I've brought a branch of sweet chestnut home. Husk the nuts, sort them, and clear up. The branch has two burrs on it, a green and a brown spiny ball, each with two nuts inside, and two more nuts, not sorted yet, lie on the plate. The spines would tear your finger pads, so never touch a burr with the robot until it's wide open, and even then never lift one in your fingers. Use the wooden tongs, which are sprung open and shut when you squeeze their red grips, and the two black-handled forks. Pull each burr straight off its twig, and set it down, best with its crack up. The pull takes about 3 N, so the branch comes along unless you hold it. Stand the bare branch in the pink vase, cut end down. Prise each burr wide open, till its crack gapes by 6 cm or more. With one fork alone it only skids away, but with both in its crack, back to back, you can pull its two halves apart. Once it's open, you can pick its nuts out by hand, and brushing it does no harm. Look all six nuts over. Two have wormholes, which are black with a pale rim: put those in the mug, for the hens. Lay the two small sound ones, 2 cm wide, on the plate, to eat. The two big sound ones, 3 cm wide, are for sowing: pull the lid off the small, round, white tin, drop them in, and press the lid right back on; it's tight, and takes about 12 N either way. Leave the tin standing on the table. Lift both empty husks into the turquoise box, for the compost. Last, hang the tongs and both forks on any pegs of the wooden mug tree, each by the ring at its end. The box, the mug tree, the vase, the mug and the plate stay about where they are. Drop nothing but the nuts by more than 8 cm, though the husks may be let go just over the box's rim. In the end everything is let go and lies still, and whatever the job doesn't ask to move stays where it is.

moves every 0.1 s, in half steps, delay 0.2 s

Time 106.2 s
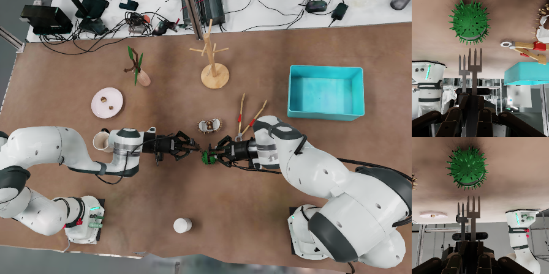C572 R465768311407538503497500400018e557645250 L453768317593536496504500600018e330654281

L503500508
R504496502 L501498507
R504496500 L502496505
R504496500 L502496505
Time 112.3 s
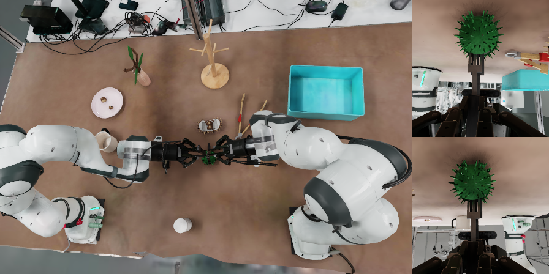C572 R463777314407538497503500400018e558649267 L458778312593537501499500600018e337659287

R498504504 L500502509
R498502504 L500498509
R498500504 L498496508
L497496510
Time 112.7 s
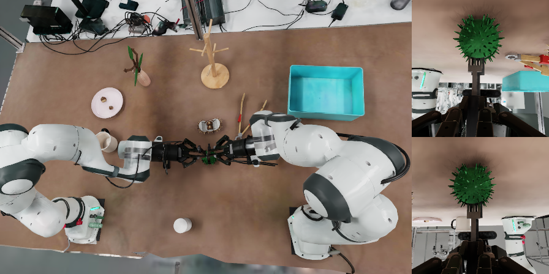C572 R463778314407538497503500400018e558650269 L458779312593537501499500600018e337659287

L498496508
L498496508
L498496508
L498496508
L498496508
L498496508
L500496504
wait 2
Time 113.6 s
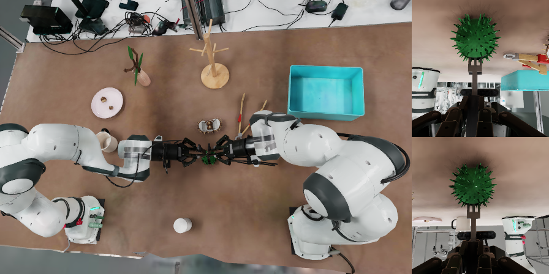C572 R463778314407538497503500400018e558650269 L458779314593537502498500600018e337660288

hold
hold
hold
L497500496
